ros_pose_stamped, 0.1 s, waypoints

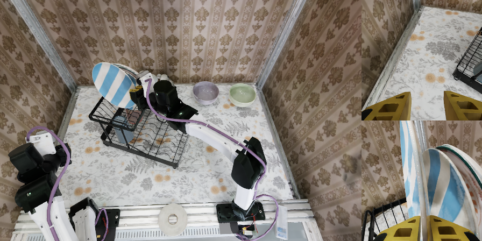R 386 117 359, 62 77 -15, 75 -64 -16, 5. L 197 385 270, 80 25 -55, 30 -95 0, 30. Camera -136 -34 924, 56 -3 -83, -4 -100 1
right_pose: {position: {x: 0.3863, y: 0.1172, z: 0.3587}, orientation: {x: -0.708, y: -0.268, z: -0.565, w: 0.329}}
right_gripper: {position: 0.0052}
left_pose: {position: {x: 0.1974, y: 0.3852, z: 0.2697}, orientation: {x: -0.870, y: -0.134, z: -0.469, w: 0.070}}
left_gripper: {position: 0.0301}

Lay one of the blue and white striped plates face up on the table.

right_pose: {position: {x: 0.3642, y: 0.0681, z: 0.4187}, orientation: {x: -0.665, y: -0.253, z: -0.609, w: 0.351}}
right_gripper: {position: 0.0000}
left_pose: {position: {x: 0.1984, y: 0.3850, z: 0.2703}, orientation: {x: -0.870, y: -0.130, z: -0.471, w: 0.068}}
left_gripper: {position: 0.0298}
